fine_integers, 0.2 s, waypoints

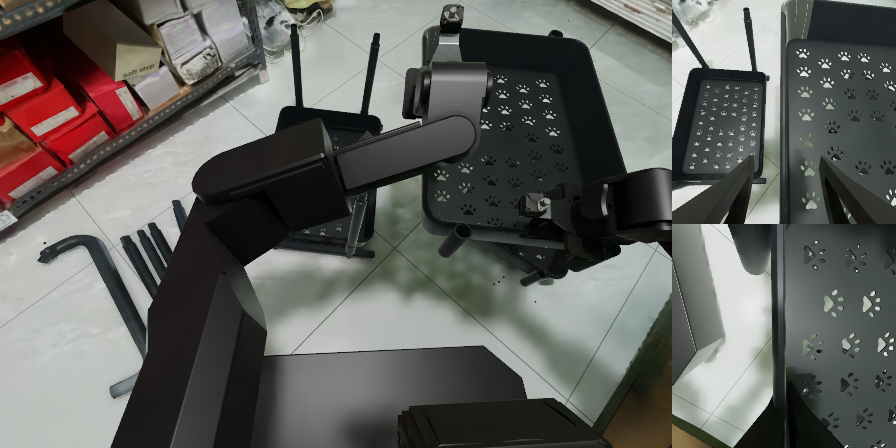R 334 -255 470, 21 28 -94, 97 -18 17, 3. L 542 -113 552, 66 -21 -72, -18 -98 12, 51. Camera 131 85 951, 43 -6 -90, -6 -100 4
33394,-25508,46983,-22948,-19681,-5306,307,54216,-11272,55219,27562,-1880,10826,5056

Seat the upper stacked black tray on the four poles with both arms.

33394,-25508,46985,-22947,-19682,-5307,0,55643,-12396,51192,27566,-1542,10628,4981
